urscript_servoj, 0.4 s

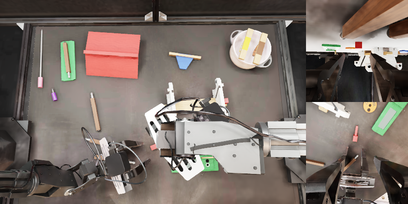R joints -1 15 -5 -1 75 146, 18 -25 164, 0 7 -100, -85 -53 -4, 49. L joints -16 19 48 -49 -42 22, -6 36 35, 31 -81 -49, 93 36 -1, 43. Camera 4 -1 705, 20 1 -98, -1 -100 -1
servoj([-0.0223, 0.2620, -0.0840, -0.0242, 1.3149, 2.5560]) # right
rq_move(41) # right
servoj([-0.2790, 0.3303, 0.8370, -0.8639, -0.7370, 0.3788]) # left
rq_move(70) # left

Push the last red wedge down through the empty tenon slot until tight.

rq_move(37) # right
servoj([-0.2478, 0.3876, 0.7914, -0.8302, -0.7338, 0.3546]) # left
rq_move(65) # left
